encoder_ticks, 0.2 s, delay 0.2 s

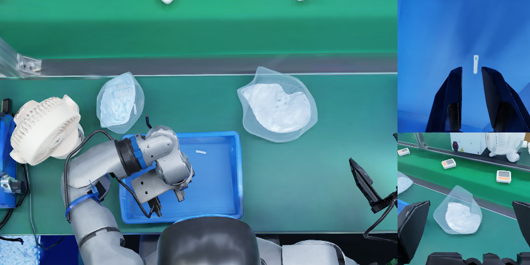R joints 13 -39 -89 -43 36 81 81, 161 -277 268, 88 38 -28, 38 -92 -5, 82. L joints -68 34 -70 -6 47 -87 -66, 176 48 30, -2 0 -100, 94 33 -2, 19. Camera 83 16 971, 19 -2 -98, -10 -99 0
2191,1602,1041,1553,2463,2967,2969,82,1273,2437,1253,1977,2578,1058,1301,19

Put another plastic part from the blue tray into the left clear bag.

2191,1602,1041,1553,2463,2967,2969,82,1293,2432,1250,1978,2720,1064,1412,19
